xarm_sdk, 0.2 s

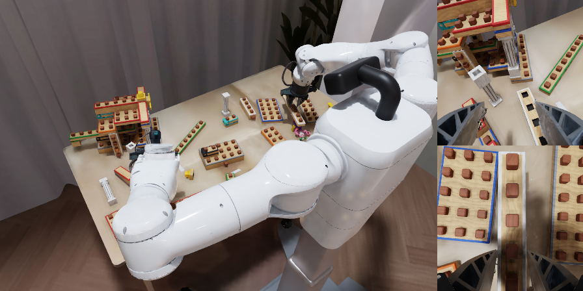R 472 -354 87, 23 -10 -97, -43 -90 -1, 31. L 494 301 171, 75 -20 -63, -39 -90 -18, 55. Camera -238 542 957, 57 -40 -71, -58 -82 0
right.set_servo_cartesian([471.8, -353.7, 86.9, -179.6, -14.2, -25.3])
right.set_gripper_position(298)
left.set_servo_cartesian([493.7, 301.0, 170.8, -163.8, -49.2, -35.7])
left.set_gripper_position(534)

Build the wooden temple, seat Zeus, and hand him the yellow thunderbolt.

right.set_servo_cartesian([482.0, -388.9, 89.7, -179.7, -14.7, -26.7])
right.set_gripper_position(0)
left.set_servo_cartesian([494.4, 288.2, 153.6, -167.1, -52.1, -29.2])
left.set_gripper_position(537)
